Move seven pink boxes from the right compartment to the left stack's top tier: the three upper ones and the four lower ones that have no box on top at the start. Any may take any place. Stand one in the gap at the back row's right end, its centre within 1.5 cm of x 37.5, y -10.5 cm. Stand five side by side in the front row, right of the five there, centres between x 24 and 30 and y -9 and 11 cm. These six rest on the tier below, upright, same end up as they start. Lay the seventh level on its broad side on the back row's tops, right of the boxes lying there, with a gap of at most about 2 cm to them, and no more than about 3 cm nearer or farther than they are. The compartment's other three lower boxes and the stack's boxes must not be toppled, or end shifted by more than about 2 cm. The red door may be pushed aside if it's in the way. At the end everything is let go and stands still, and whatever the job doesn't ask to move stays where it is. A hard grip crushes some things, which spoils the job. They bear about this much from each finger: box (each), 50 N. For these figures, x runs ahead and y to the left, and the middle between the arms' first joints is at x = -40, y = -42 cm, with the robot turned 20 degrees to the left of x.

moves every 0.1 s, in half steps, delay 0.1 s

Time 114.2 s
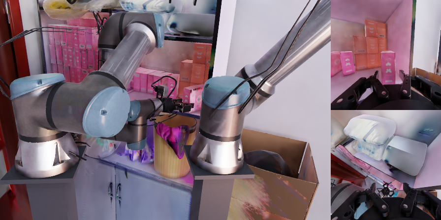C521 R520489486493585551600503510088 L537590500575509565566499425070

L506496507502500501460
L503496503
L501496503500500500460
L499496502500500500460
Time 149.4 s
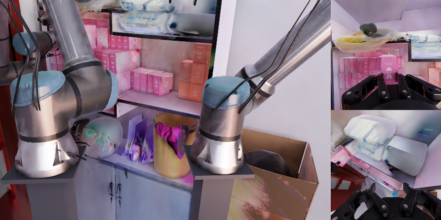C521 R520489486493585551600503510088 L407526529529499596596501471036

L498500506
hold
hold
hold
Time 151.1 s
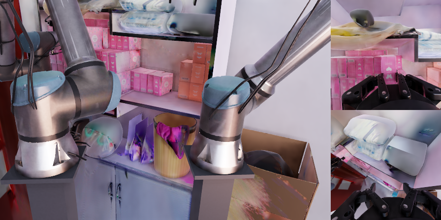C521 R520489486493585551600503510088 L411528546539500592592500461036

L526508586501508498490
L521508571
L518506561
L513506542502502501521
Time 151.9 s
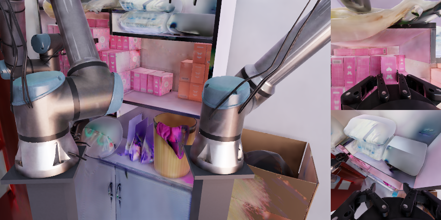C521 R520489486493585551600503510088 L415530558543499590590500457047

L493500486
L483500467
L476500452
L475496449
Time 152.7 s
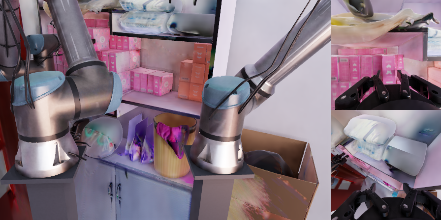C521 R520489486493585551600503510088 L411530551543500590590500457057

L499502493500500500460
L501506496500500500460
L504512500499500502460
L504514500499500502473
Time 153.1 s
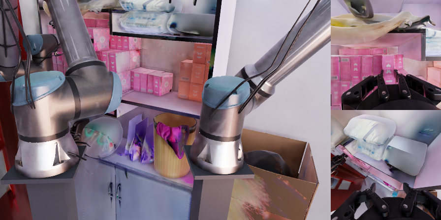C521 R520489486493585551600503510088 L411530551543500590590500457022

L506516502499500502488
L507512509
L510508517
L515506528
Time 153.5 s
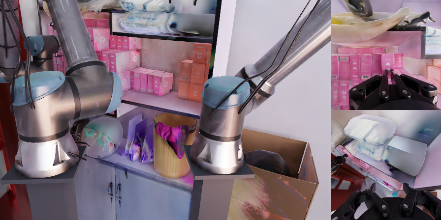C521 R520489486493585551600503510088 L412532551543500590590500457011

L516502535
L519502538
L519500538
L516500535
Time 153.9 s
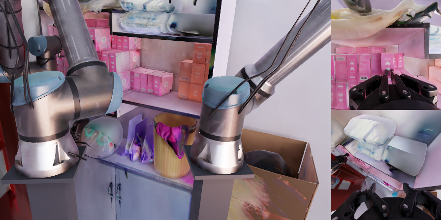C521 R520489486493585551600503510088 L414532555543500590590500457011

L514500529
L509500521
L506500513
L503500508
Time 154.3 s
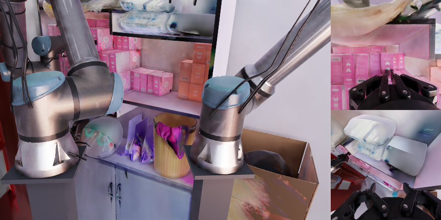C521 R520489486493585551600503510088 L416532558543500590590500457011

hold
hold
hold
hold
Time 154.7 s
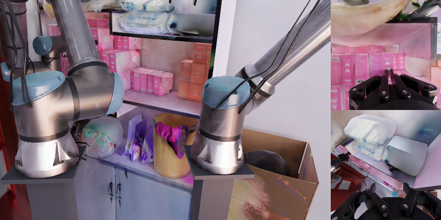C521 R520489486493585551600503510088 L416532559543500590590500457011

hold
L494500489
L489500478
L489506459
L487508441
L509524430500496500500
L528538425
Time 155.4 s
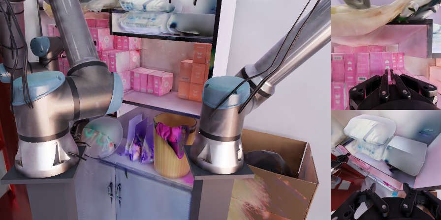C521 R520489486493585551600503510088 L415533555543500590590500457011

L568564428498492499489
L599586430497488501489
L634608440497486501489
L657624447497484501490
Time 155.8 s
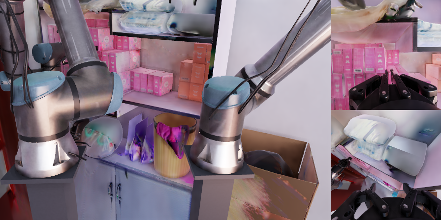C521 R520489486493585551600503510088 L421540547540501592592500460006

L674632458497484501500
L684636466497484501500
L689636479496486500500
L692636489496486500500
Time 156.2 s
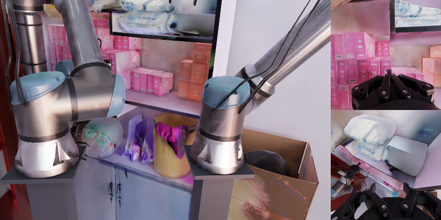C521 R520489486493585551600503510088 L444558542533502594594500467000

L693636502496486500500
L694634511496488500500
L692628526497488501500
L690622536497488501500
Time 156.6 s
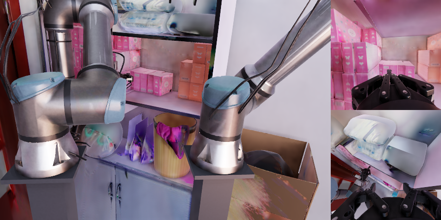C521 R520489486493585551600503510088 L467574543528504596596500472000

L671602547497490501500
L653586555497492501500
L618560554
L591540554
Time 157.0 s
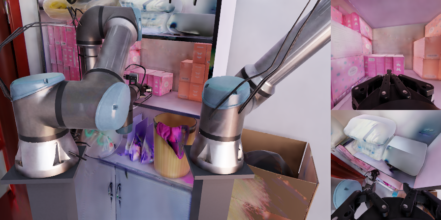C521 R520489486493585551600503510088 L487586549524505597597500476000

L566524550
L549512545
L534506538
L526502532
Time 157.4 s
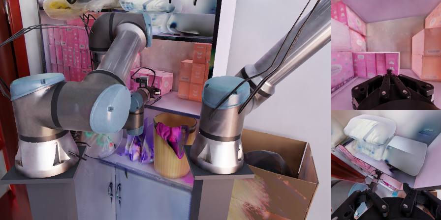C521 R520489486493585551600503510088 L494589554523506597597500477000

L517502522
L509500515
L506500507
L503500503
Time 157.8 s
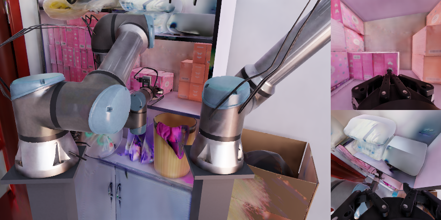C521 R520489486493585551600503510088 L496589557523506597597500477000

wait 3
L501502503
hold
L501502503
L501500503
hold
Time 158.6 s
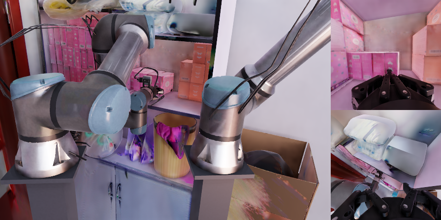C521 R520489486493585551600503510088 L497589558523506597597500477000

L501500503
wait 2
L499500502
hold
L499500502
hold
L506500500
L512500498
L517500496
L519500495
L517500496
L517500496
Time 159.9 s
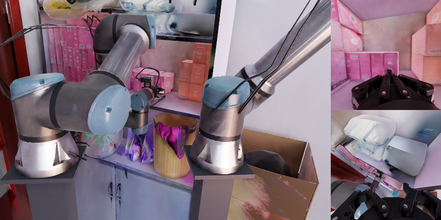C521 R520489486493585551600503510088 L499589558523506597597500477000

L515500495
L514500497
L514500497
L514500497
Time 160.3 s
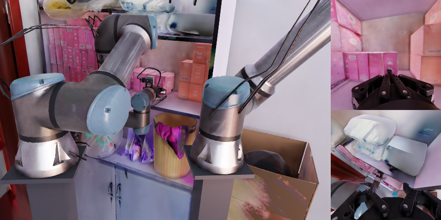C521 R520489486493585551600503510088 L500589558523505597597500477000

L512500496
L513502494
L513502494
L513502494
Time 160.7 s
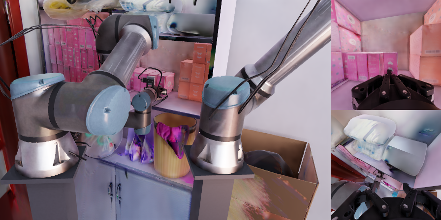C521 R520489486493585551600503510088 L501589557523505597597500477000

L511502494
L511502494
L511502494
L509502493
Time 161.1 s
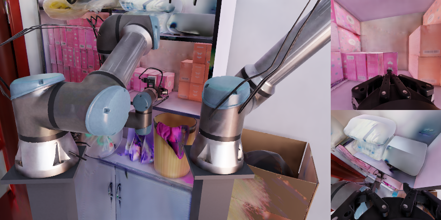C521 R520489486493585551600503510088 L502589557523505597597500477000

L509502493
L509502493
L509502493
L509502493
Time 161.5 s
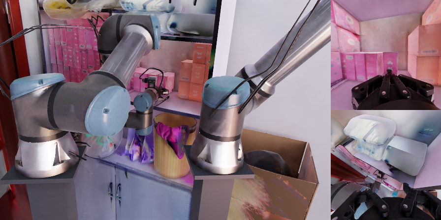C521 R520489486493585551600503510088 L503589556523505597597500477000

L509500493
L507500494
L506500496
L503500497
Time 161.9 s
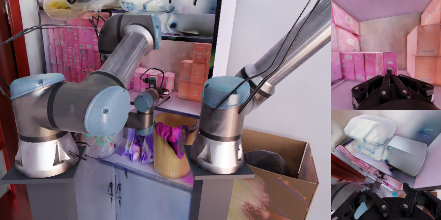C521 R520489486493585551600503510088 L504589556523506597597500477000

hold
hold
L500500500
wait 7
L499500497
L499500493
L497500490
L497500486
L500496489500502500540
L501494492502506501540
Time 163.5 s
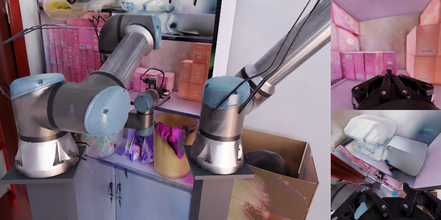C521 R520489486493585551600503510088 L504589554523506597597500477000

L508488497501514503540
L513482501503520503540
L514480502503522503540
L512480503503520503535
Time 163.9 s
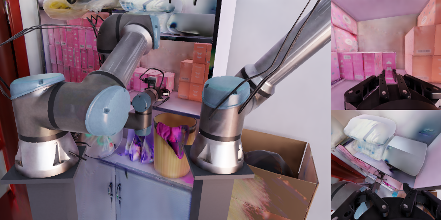C521 R520489486493585551600503510088 L505589554528506596596501472034

L511484509501514503523
L509488515501510503523
L511492522502504501512
L512492529
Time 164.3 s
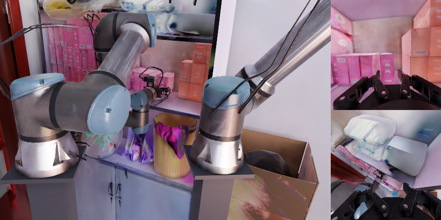C521 R520489486493585551600503510088 L506587555535506594594502465063

L513494533
L514496534
L514500534
L513500531
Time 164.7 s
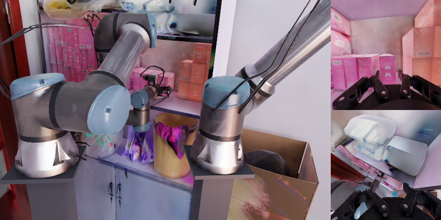C521 R520489486493585551600503510088 L508587559535505594594502465063

L510500523500500500460
L507500516500500500460
L503500508500500500460
L502500501
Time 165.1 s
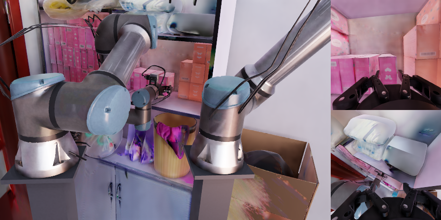C521 R520489486493585551600503510088 L509587562535505594594502465050

L501500498500500500460
L501500496498502499461
L500496496498502499461
L499492493498502499461
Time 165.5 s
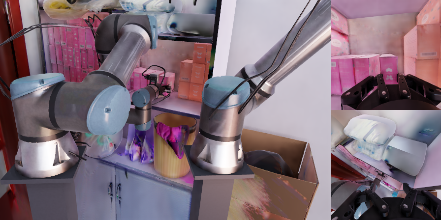C521 R520489486493585551600503510088 L509586562534505594594502465039

L497486490
L496482488
L496482490
L497484492
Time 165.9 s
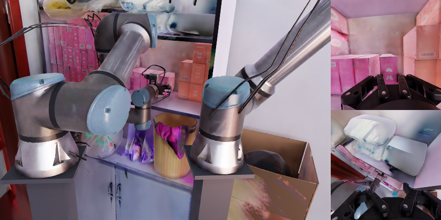C521 R520489486493585551600503510088 L509586561535506593594502465039

L498488495
L497490497
L497492497
L498494499
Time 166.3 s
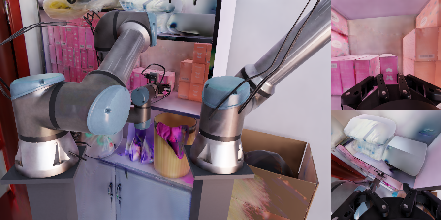C521 R520489486493585551600503510088 L509585561535506593593502465039

hold
hold
hold
hold
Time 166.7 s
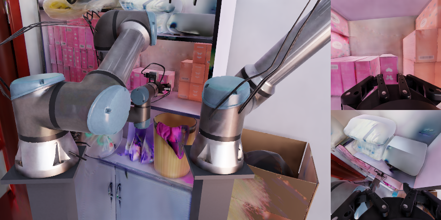C521 R520489486493585551600503510088 L508584560535505593594502465039

hold
L496502490
L493500480
L482496454
L476492432
L468484414
L462482403
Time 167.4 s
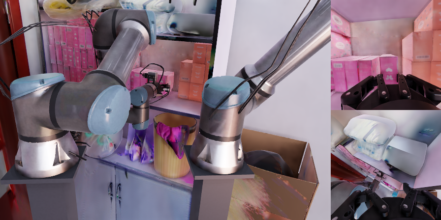C521 R520489486493585551600503510088 L507584556535505593594502465039

L446470388502504501490
L434458374502506501490
L403440366502508501490
L378424363502510501490
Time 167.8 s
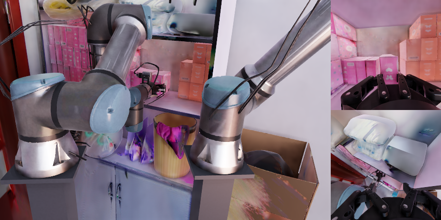C521 R520489486493585551600503510088 L501581543536505593593502464039

L351410373502506501490
L332402383
L316396396504500500490
L307394407504496500490
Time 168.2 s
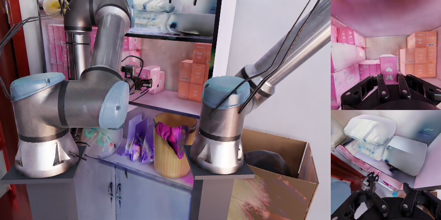C521 R520489486493585551600503510088 L484571528539504592592502461039

L300392418504494500490
L297392425504492500490
L296388433504490500490
L296386439504490500490
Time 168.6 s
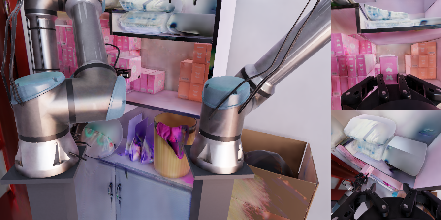C521 R520489486493585551600503510088 L456556518537502593593503463039

L304384458504490500490
L313380472505490498490
L335380503503492499490
L353380529503494499490
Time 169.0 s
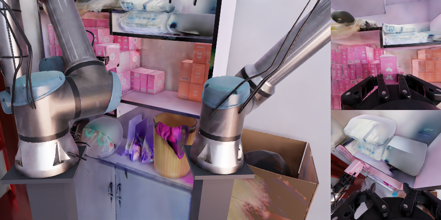C521 R520489486493585551600503510088 L436544514533500594594503467039

L386396553
L413410571500502500490
L444434570
L466452564500506500490
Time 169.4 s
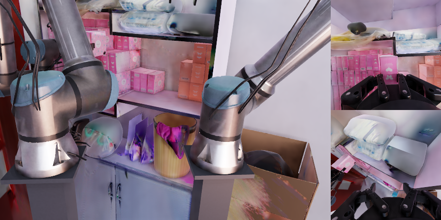C521 R520489486493585551600503510088 L420531519532499595595503468039

L482470545
L493482529
L496492516
L499496508
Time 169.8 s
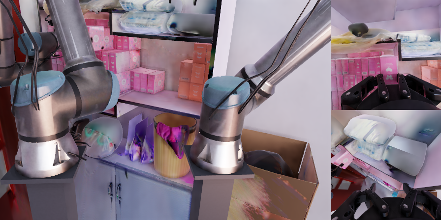C521 R520489486493585551600503510088 L417527525534499594594503466039

L500498504
hold
hold
hold
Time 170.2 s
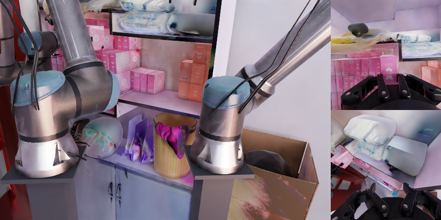C521 R520489486493585551600503510088 L417526526534499594594503466039

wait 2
L501502509500502500490
L501504520498506499490
L507506548499512497490
L512510572499516497490
L521512593499516497490
L529512604499514497490
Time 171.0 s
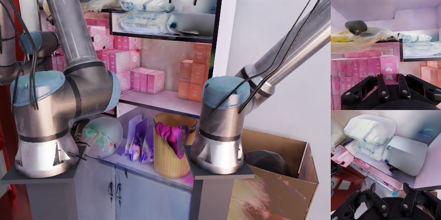C521 R520489486493585551600503510088 L418527532538499592592503462039

L534512609499512497490
L537512607501510498490
L532512597501506498490
L528512585
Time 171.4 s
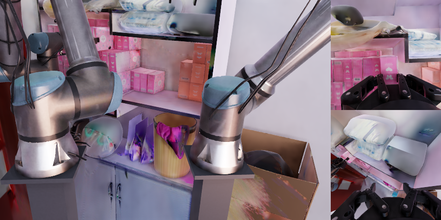C521 R520489486493585551600503510088 L422528544543499590590502457039

L524512570
L519510559
L513508542500502500518
L508506527500502500518
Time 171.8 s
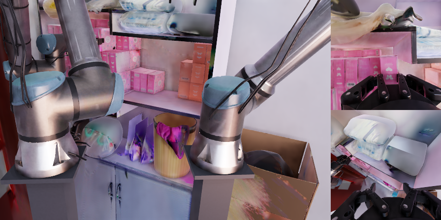C521 R520489486493585551600503510088 L425529553544499590590502457039

L505506515500502500518
L501504507500500500518
L496504494500500500515
L491504484
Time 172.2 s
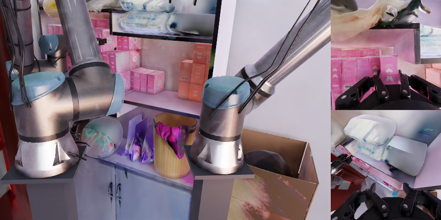C521 R520489486493585551600503510088 L425529554544499590590502456056

L482504465
L472502446
L471500443
L472498446
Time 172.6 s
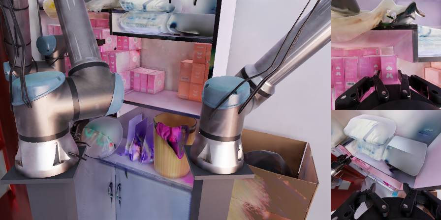C521 R520489486493585551600503510088 L424530551544499590590502456056

L480498459500500500494
L488498471500500500494
L494500483500500500460
L499504491500500500460
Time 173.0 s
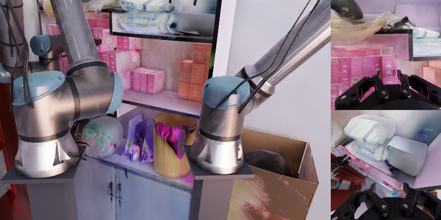C521 R520489486493585551600503510088 L421530546544499590590502456054

L501510496498498499460
L504514500496498499460
L504516501496498499473
L506518502496498499488
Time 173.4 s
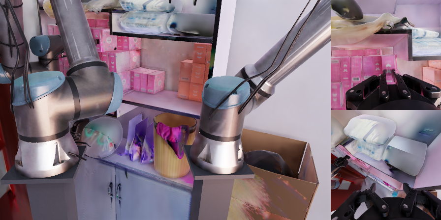C521 R520489486493585551600503510088 L421530546544499590590501456018

L509514510
L510512517
L515508528
L518504535
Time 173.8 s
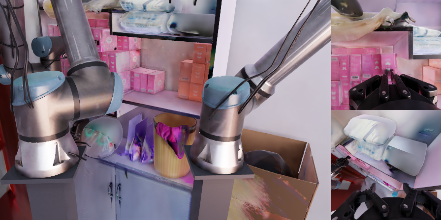C521 R520489486493585551600503510088 L422532547543500590590500457011

L520502541
L520502541
L517502537
L515502532
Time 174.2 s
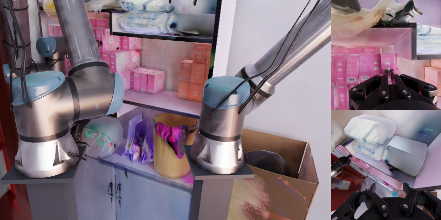C521 R520489486493585551600503510088 L424532551543500590590500457011

L511502522
L506502513
L503502508
hold
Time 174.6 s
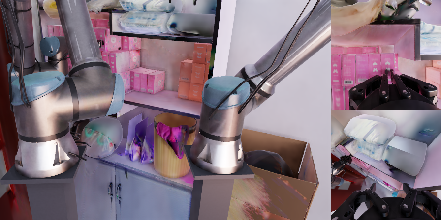C521 R520489486493585551600503510088 L426532554543500590590500457011

hold
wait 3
L496500490
L491500479
L488506461
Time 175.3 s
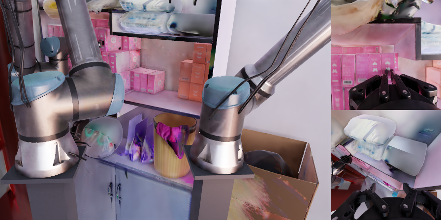C521 R520489486493585551600503510088 L426533554543500590590500457011

L486508445
L502522436500496500500
L519538432499494502500
L555566438497490501489
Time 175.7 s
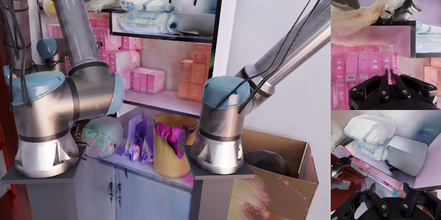C521 R520489486493585551600503510088 L425534549543500590590500457011

L585590444497486501489
L619616457497484501489
L645634468497482501490
L660642482497482501500
